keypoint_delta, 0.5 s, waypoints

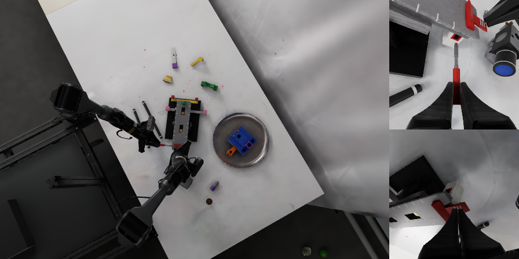R -69 1342 121, -8 91 40, -54 30 -78, 0. L -167 1388 163, 67 61 -41, -7 -50 -86, 9. Camera 1442, 0 99 16, 100 0 0

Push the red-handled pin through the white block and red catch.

R500516500500500500500500500 L500500500501504508500495493
